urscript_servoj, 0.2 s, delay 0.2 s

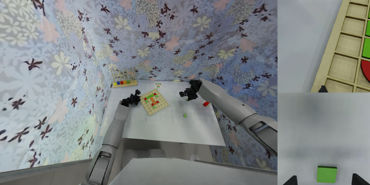R joints -32 -48 50 73 30 -8 73, 582 -394 58, -1 -1 -100, 99 15 -1, 49. L joints 4 6 -12 -75 -13 15 35, 614 50 19, 60 -59 -55, -70 -71 -1, 0. Torso joints -205. Base. Camera 162 61 824, 53 0 -85, -1 -100 0
servoj([-0.5631, -0.8422, 0.8695, 1.2739, 0.5218, -0.1332, 1.2736]) # right
rq_move(116) # right
servoj([0.0755, 0.1031, -0.2169, -1.3072, -0.2182, 0.2678, 0.6040]) # left
rq_move(255) # left
set_torso([-0.205])
set_base([0.000, 0.000, 0.0000])

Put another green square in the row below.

servoj([-0.5727, -0.8428, 0.8569, 1.2083, 0.5099, -0.1110, 1.2511]) # right
rq_move(115) # right
servoj([0.0695, 0.1047, -0.2195, -1.3011, -0.2258, 0.2851, 0.5985]) # left
set_base([0.000, 0.000, -0.0001])
